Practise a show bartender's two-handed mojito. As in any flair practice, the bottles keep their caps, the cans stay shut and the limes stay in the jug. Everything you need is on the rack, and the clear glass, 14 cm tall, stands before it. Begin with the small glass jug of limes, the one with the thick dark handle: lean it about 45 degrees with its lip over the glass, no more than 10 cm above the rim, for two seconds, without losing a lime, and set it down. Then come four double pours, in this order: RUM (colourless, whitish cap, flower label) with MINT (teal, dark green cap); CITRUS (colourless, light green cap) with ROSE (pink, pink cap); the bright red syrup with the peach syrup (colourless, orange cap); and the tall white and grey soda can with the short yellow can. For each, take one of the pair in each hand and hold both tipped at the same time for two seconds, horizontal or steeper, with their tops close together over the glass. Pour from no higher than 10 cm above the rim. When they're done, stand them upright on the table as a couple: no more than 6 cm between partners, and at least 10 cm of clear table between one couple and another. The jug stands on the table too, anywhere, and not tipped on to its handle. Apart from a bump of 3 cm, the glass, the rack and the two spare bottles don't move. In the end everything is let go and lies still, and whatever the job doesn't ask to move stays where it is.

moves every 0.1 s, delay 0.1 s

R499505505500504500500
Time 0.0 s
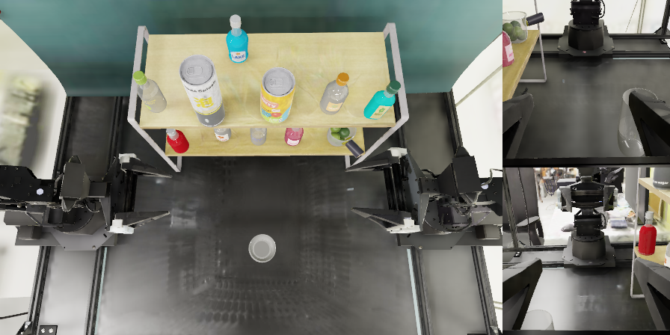C574 R542639282400492496495507600068 L457648286600500503503498400068

R498510510500508500500
R498517513499512500500
R499521517498516500500
R502524517497519498500
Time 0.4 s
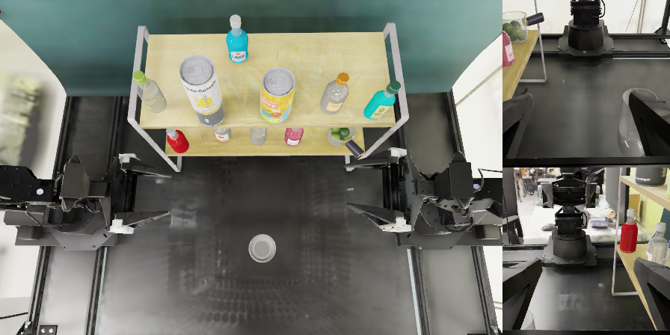C574 R541642285401491506505503600068 L457648286600500503503498400068

R505525517496522497500
R509524513496523497500
R513524511497524496500
R516522507498524495500
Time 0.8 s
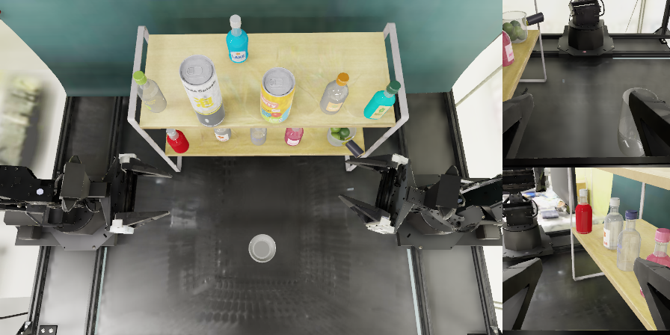C574 R543650290405495531531506595068 L457649286600500503503498400068

R518520505498524495500
R519516502498523496500
R519514501497522496500
R517512503496523497500
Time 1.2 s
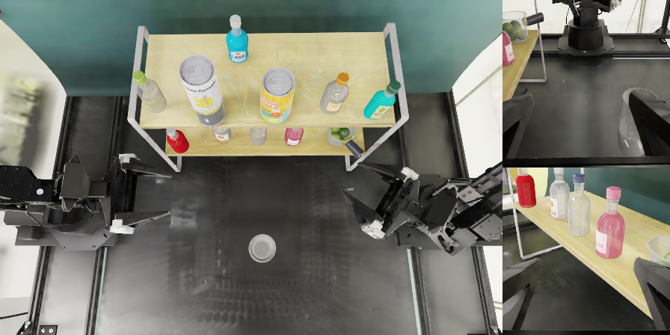C574 R549659292418503557557503582068 L457649286600500503503498400068

R515512503496522497500
R509506501497515499500
R507505503496514499500
R506505503496514500500
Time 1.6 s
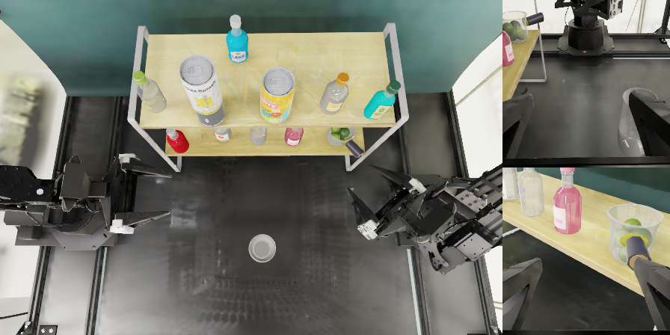C574 R553664294434509574575501566068 L457649286600500503503498400068

R504505504496513500500
R504504505496514500500
R504503505496514500500
R503503505496515500500
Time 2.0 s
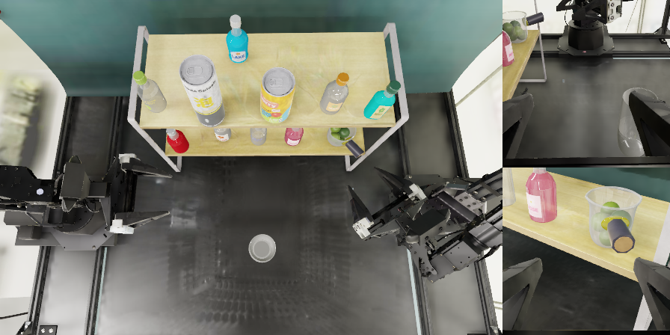C574 R555666295447513584584501554068 L457649286600500503503498400068

R503502505495515501500
R503503507495515501500
R502500505497510502500
R500498503498505502500
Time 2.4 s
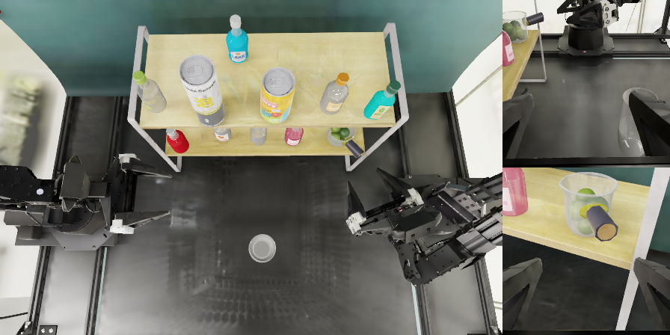C574 R556669297462518591592501538068 L457649286600500503503498400068

R499497501499501502500
R498496501
R499496502
R499496502
R499497501
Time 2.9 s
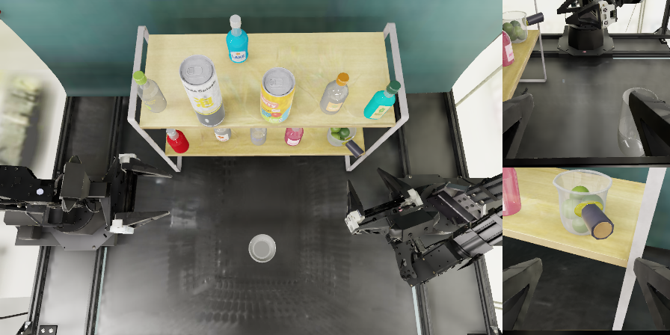C574 R556669297464519592593501536068 L457649286600500503503498400068

R499497500
hold
hold
hold
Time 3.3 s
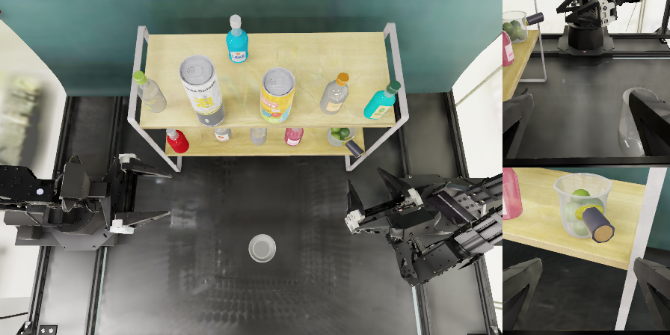C574 R556668297464519591593502536068 L457649286600500503503498400068

hold
hold
R500502506500501500476
R499502511500502501476
R499504518500503500486
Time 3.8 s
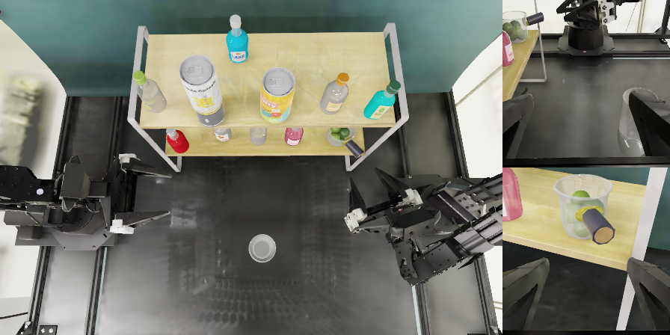C574 R556668298465519592593503535052 L457649286600500503503498400068

R499505521
R500506522500502499500
R500506521500502499500
R500505515
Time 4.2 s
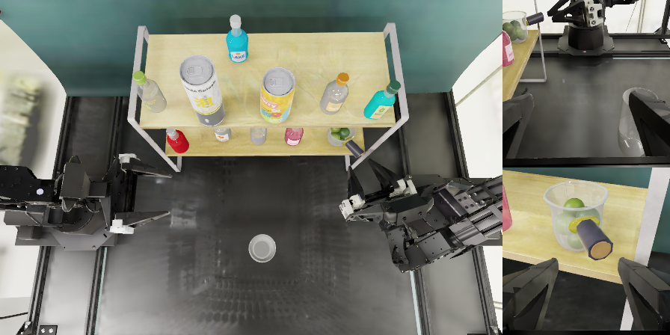C574 R555669304468519593595505532044 L457649286600500503503498400068

R500505513501502498500
R499504511
R500504511
R499505509501501498500
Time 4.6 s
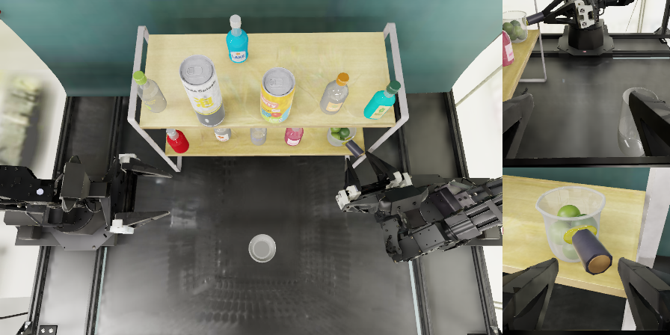C574 R554669309470519593595506530044 L457649286600500503503498400068

R499505509
R499505509501502497500
R499505508500502498500
R499504508
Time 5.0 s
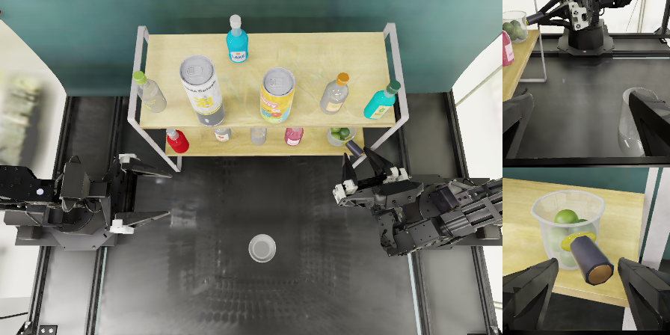C574 R553670312472519594596505527044 L457649286600500503503498400068

R499503505
R499502503
R500503500
R500502500
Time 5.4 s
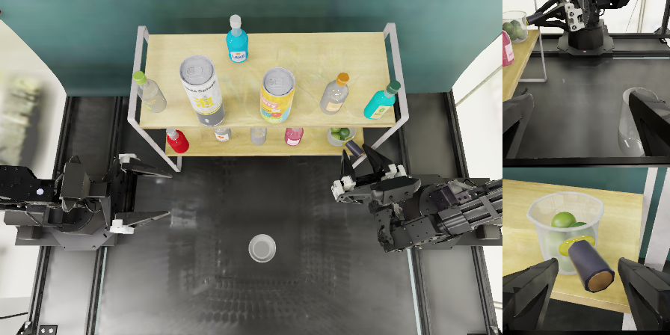C574 R553670314473519594596505527044 L457649286600500503503498400068

hold
R499502500
R500502500
R501502500
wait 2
R500501502501500499460
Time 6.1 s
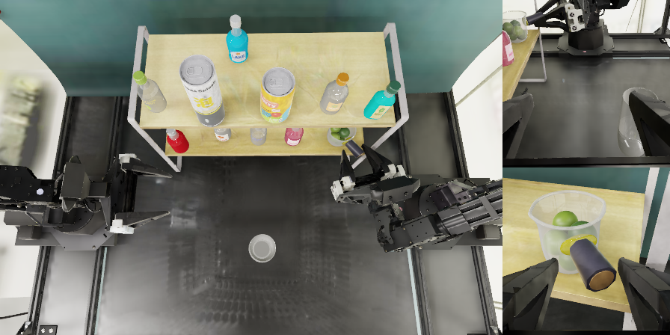C574 R552670314473519594596505527044 L457649286600500503503498400068

R500501504501500499460
R500501503500500499470
R500501502500501500480
R501498500500501500480
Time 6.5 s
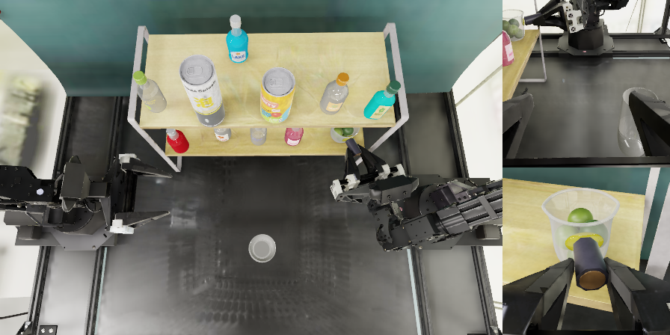C574 R552671314473519594596504527020 L457649286600500503503498400068

R501494499500500500480
R502491493
R503488488
R495488476500499499490
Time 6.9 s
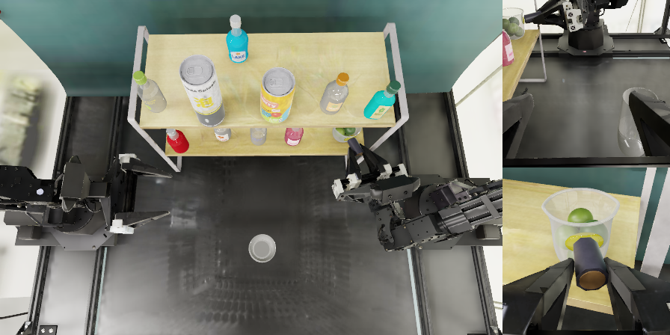C574 R553670314474519595596502526020 L457649286600500503503498400068

R486488468500497498490
R479491463501495497490
R476494462502495496490
R478495467501496496490
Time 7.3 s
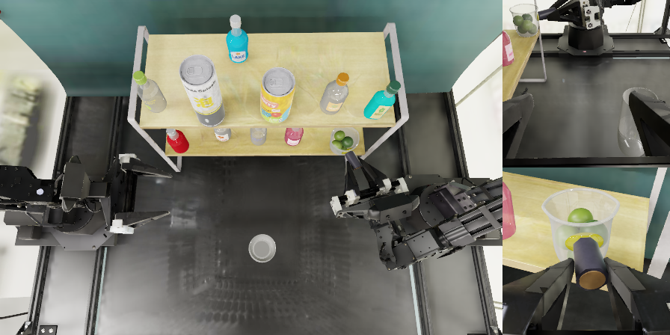C574 R549667304471519594595497530020 L457649286600500503503498400068

R477497467501495495490
R476498467502494495490
R476499467502494494490
R475499466502493493490
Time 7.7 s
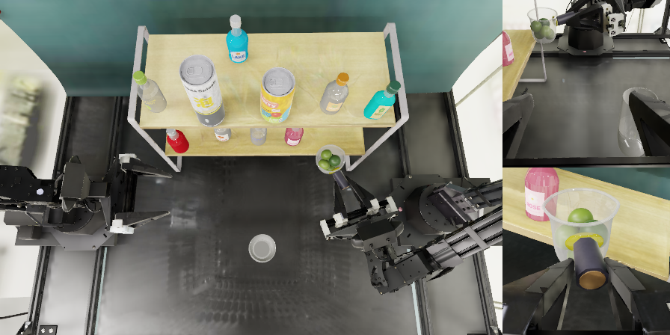C574 R542668293467518592593488536020 L457649286600500503503498400068

R474499465502493492490
R477499470502494494490
R476499470502492493490
R474500468503490491490
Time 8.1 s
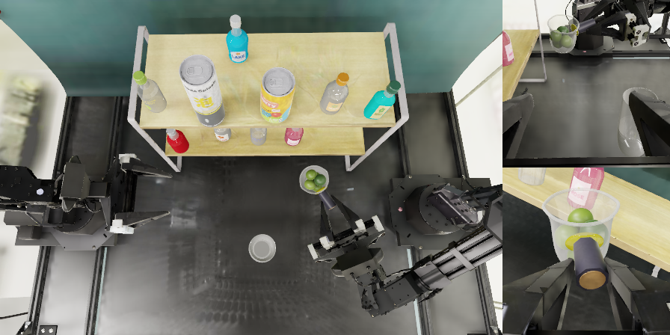C574 R535669282462519591587476542020 L457649286600500503503498400068

R481498476502492495490
R482498477503492495490
R479498475504490492490
R477498473504488490490
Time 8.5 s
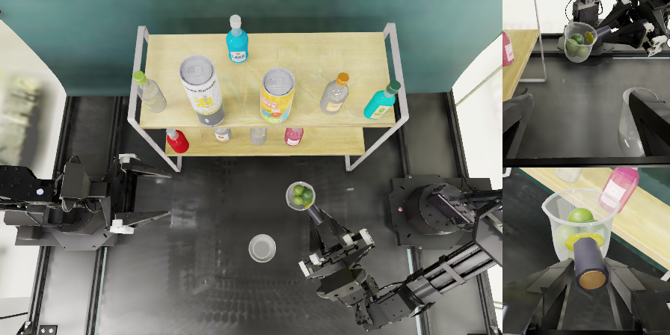C574 R528671274456519588579463548020 L457649286600500503503498400068

R478499473505488490490
R480498476505488491490
R482497479505489492490
R488495484502492496490
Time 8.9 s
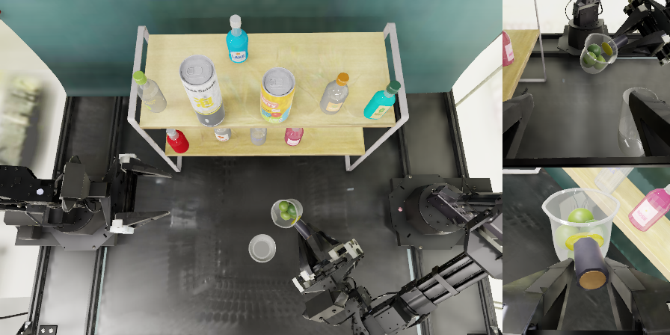C574 R522674267448520583565446554020 L457649286600500503503498400068

R489494486502493497490
R489495486502493496490
R491494487502493497490
R491493488501494498490
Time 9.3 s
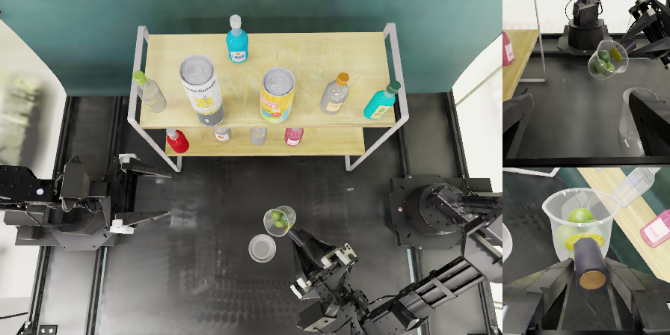C574 R519675263443520580555438555020 L457649286600500503503498400068

R492494488501494498490
R492494489501494498490
R492494488501495499490
R492493488501495499490
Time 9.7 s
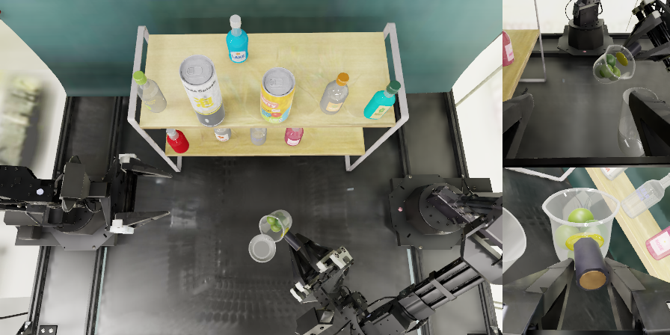C574 R518676261440521577548432556020 L457649286600500503503498400068

R494493490500496500490
R496491492499497502490
R497491494498498503490
R497491494498499503490
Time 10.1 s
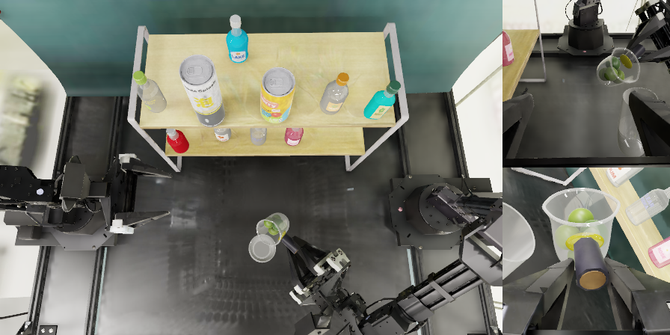C574 R517676260438521576544429555020 L457649286600500503503498400068

R497491494498499503490
R498491495498499503490
R499493496
R500494498
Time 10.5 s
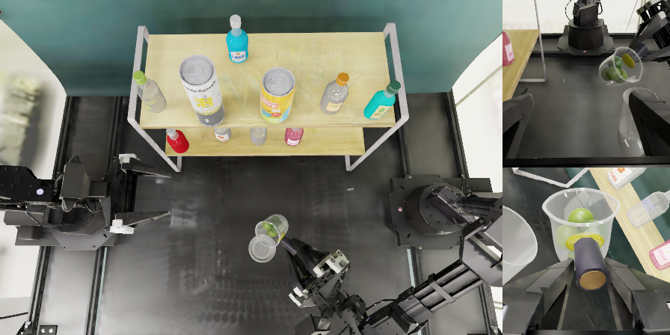C574 R516675259438521575544430556020 L457649286600500503503498400068

R500495499
R500496500
R500497500
hold
